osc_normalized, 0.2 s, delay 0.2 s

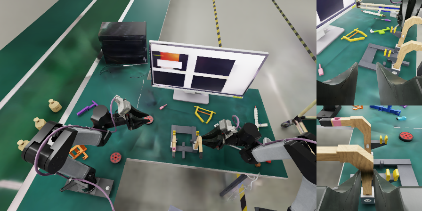R 254 -47 129, -8 100 1, 100 8 2, 18. L 290 212 192, 39 -92 7, -92 -39 1, 29. Camera -141 80 869, 60 11 -79, 18 -98 0

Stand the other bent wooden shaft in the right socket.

[0.005, 0.000, -0.045, 0.003, 0.003, 0.013, 1.00, 0.000, 0.000, 0.000, 0.000, 0.000, 0.000, 0.34]
